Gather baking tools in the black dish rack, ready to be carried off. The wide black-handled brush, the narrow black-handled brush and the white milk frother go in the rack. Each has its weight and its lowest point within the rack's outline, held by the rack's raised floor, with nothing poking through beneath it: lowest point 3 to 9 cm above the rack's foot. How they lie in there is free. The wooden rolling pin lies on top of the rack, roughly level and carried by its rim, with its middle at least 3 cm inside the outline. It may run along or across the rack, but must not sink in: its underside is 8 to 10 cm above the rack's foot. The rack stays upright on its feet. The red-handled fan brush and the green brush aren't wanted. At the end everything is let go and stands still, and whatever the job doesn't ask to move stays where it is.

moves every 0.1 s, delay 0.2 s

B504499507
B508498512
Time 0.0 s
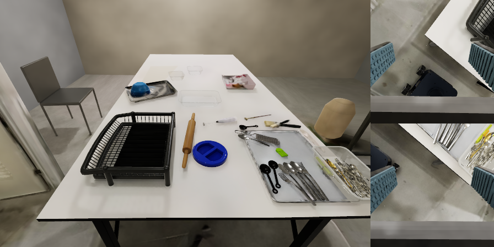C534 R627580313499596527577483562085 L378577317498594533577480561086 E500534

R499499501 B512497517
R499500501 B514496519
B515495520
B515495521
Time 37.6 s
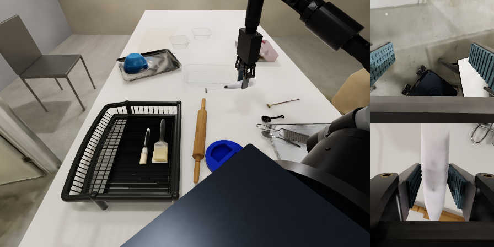C547 R559606406511599502522499403032 L353571217478594525523480595086 E461546

hold
hold
hold
R497500500500499500490
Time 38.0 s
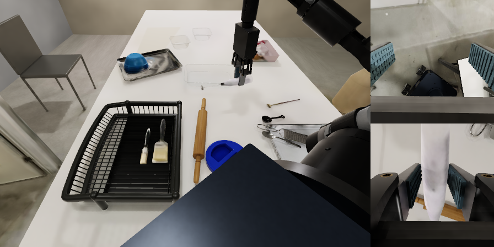C547 R558605406510599502523500403032 L353571217478594525523480595086 E461546

R487500502500495499490
R474499503501491499490
R460499503501487500490
R448501502501482499490
R438502498501479499490
R429504493501477499490
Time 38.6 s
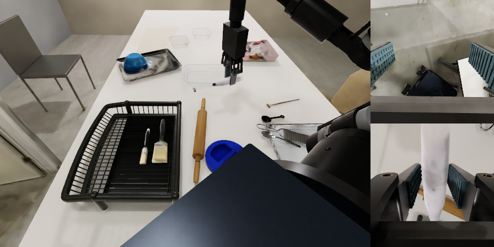C547 R542605408511599505542500409032 L353571217478594525523480595086 E461546

R422507486501476499490
R418509478500474499490
R416512470500473499490
R416515462500473500490
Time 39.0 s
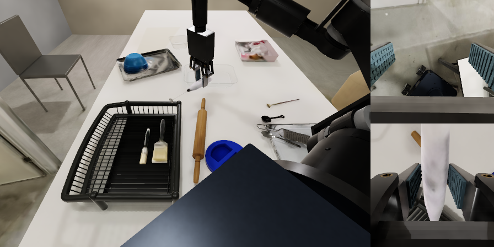C547 R510607403509599510572500431032 L353571217478594525523480595086 E461546

R420516455499473500490
R426517449499475500490
R433518446499477500490
R442517447499478500490
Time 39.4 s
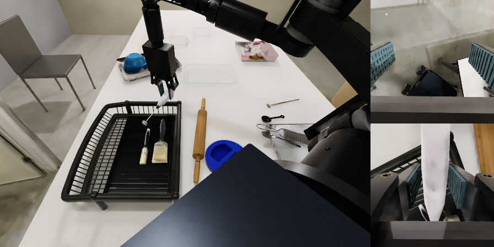C547 R475614386505599512593500464032 L353571217478594525523480595086 E461546

R452515450499481500490
R463513457499485500490
R474510467499489500490
R485506480499494500490
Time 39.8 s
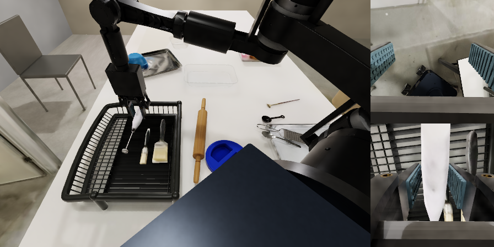C547 R453620366501599511600500493032 L353571217478594525523480595086 E461546

R494502493
hold
hold
hold
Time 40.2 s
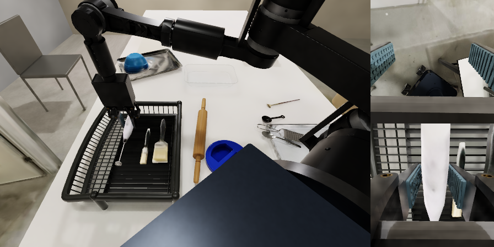C547 R449621360501599511600499498032 L353571217478594525523480595086 E461546

hold
R500506500
R500512500
R500514500
R500514500
R500514500
